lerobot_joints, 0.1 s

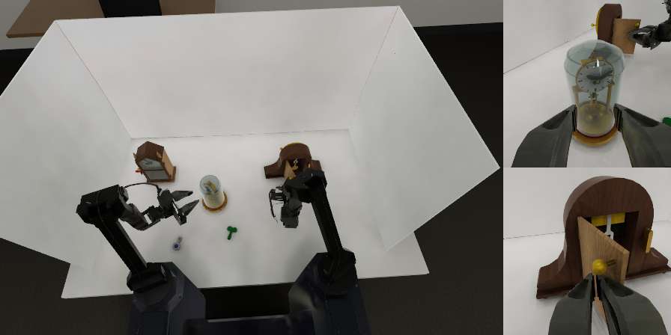R joints 31 37 54 39 -81 0, 393 -199 89, 98 -13 -18, -13 -99 0, 0. L joints 18 20 60 77 -74 -9, 313 193 132, 54 -80 -26, -83 -55 -2, 39. Camera -163 -31 1092, 53 -1 -85, -6 -100 -2
{"right_j1.pos": 31.2, "right_j2.pos": 37.4, "right_j3.pos": 53.7, "right_j4.pos": 39.0, "right_j5.pos": -80.9, "right_j6.pos": 0.0, "right_grip.pos": 0, "left_j1.pos": 18.2, "left_j2.pos": 20.3, "left_j3.pos": 59.7, "left_j4.pos": 76.9, "left_j5.pos": -73.7, "left_j6.pos": -8.7, "left_grip.pos": 58}

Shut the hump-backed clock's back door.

{"right_j1.pos": 19.9, "right_j2.pos": 37.4, "right_j3.pos": 55.0, "right_j4.pos": 25.1, "right_j5.pos": -82.4, "right_j6.pos": 0.2, "right_grip.pos": 0, "left_j1.pos": 18.2, "left_j2.pos": 20.3, "left_j3.pos": 59.7, "left_j4.pos": 76.9, "left_j5.pos": -73.7, "left_j6.pos": -8.7, "left_grip.pos": 58}
